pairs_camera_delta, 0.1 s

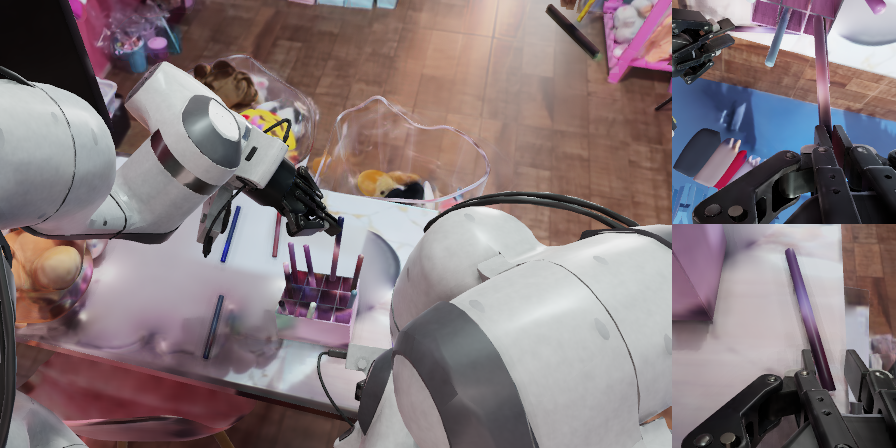R 107 258 1011, 13 -10 99, 98 14 -12, 28. L -7 3 925, 65 50 56, -2 -73 68, 9. Camera 969, 0 -62 -79

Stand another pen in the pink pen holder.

R: position x=-3 y=+2 z=+4 rotation rx=+0.3 ry=-0.1 rz=+0.0 grip=-8 | L: position x=-1 y=+12 z=+24 rotation rx=+1.0 ry=-0.7 rz=+0.3 grip=-8
